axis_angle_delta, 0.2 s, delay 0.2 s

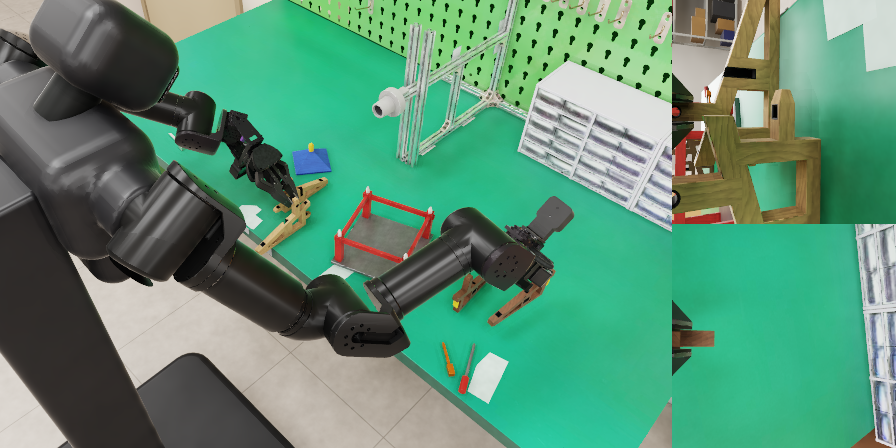R 630 -490 125, 69 -11 -71, -16 -99 0, 14. L 431 53 86, 2 -86 -51, 100 2 0, 14. Camera -202 -740 1057, 49 49 -72, 72 -70 1

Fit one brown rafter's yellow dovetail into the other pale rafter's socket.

right rotation: 0.31 -0.77 -0.55 0.1; gripper: 0.0
left position: 0.0 0.0 0.0; rotation: -0.69 -0.72 -0.07 0.4; gripper: 2.9
